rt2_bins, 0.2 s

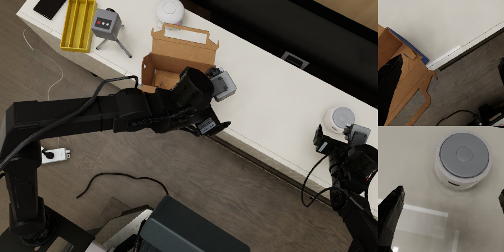R 600 -266 76, 79 12 -60, 18 -98 4, 101. L 450 71 248, 57 -35 -74, -52 -86 0, 100. Camera 277 43 869, 15 9 -98, 51 -86 0

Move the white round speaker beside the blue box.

0 130 124 128 131 130 125 0 128 128 128 128 128 128 0
